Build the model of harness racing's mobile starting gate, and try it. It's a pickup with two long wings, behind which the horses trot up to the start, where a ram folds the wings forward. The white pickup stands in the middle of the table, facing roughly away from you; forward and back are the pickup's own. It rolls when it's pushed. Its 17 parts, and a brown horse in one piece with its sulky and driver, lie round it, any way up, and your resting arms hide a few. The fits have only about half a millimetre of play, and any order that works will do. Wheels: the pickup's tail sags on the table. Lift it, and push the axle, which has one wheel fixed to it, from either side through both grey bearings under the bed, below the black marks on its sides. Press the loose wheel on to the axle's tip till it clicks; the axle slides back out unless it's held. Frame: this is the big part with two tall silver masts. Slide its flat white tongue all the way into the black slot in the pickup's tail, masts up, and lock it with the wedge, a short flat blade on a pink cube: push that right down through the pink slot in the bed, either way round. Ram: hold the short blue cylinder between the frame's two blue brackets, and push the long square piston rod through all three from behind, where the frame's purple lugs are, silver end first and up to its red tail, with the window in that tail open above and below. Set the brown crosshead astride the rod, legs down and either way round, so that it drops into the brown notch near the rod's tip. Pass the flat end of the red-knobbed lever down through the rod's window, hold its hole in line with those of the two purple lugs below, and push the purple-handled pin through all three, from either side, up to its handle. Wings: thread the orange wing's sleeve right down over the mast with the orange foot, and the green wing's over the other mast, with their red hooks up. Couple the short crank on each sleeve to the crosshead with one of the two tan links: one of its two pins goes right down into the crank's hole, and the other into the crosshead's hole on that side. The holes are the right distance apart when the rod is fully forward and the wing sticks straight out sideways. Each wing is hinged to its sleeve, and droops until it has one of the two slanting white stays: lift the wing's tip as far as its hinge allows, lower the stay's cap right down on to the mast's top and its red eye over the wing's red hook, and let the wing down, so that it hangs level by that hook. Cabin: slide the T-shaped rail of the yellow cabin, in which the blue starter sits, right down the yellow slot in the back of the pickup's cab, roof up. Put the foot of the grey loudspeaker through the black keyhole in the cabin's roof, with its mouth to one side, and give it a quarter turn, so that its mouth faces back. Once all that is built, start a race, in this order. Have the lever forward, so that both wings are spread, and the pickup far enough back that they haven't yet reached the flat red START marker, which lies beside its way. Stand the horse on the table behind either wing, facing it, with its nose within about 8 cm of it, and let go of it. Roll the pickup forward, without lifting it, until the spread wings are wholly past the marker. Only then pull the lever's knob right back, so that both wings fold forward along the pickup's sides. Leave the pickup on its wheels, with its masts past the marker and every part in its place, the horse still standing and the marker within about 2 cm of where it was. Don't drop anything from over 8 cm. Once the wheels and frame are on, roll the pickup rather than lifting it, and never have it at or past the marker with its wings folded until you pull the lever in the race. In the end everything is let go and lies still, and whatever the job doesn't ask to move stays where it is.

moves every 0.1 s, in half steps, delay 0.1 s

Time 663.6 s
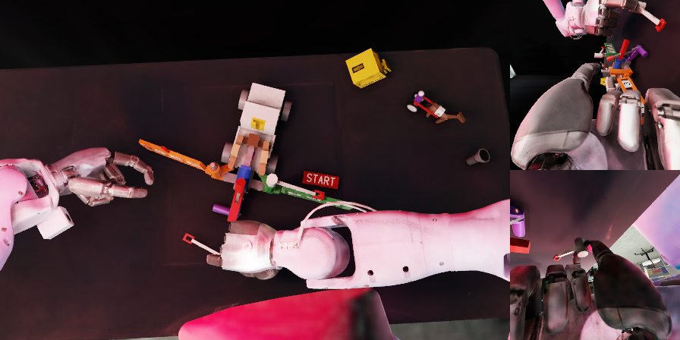C578 R489718254472596494588523457016e597646257 L452693285591523466503579562027e393638206

R495480524 L499500506507504505500
R494484517 L499502506505504505500
R496484516498498500490 L499502508507504505500
R495482520498496498490 L499500508507504505500
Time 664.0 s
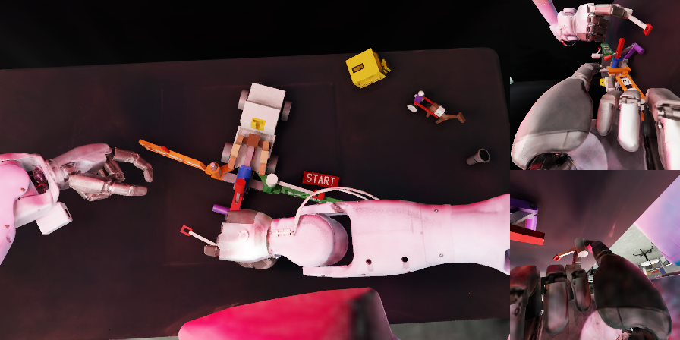C578 R489714258474596493589521459016e597644259 L452693286589529465501576565027e393638208

R493480523 L499502508507504507500
R493480523498498498490 L499502508507506507500
R495482524 L499502508509506507500
R495480524500496500490 L501502506509506505500
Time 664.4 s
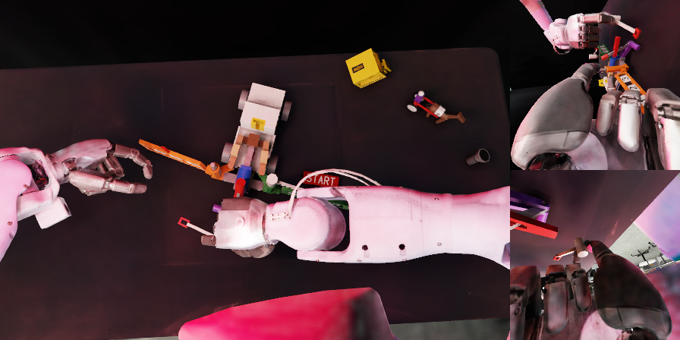C578 R488711263476597491590519460016e595641260 L451694287586535463500572569027e394638209

R496484516 L501500506505504505500
R494484515500498500490 L499500506505504505500
R493484519498498498490 L497502508507504507500
R495482524 L499502508507506507500
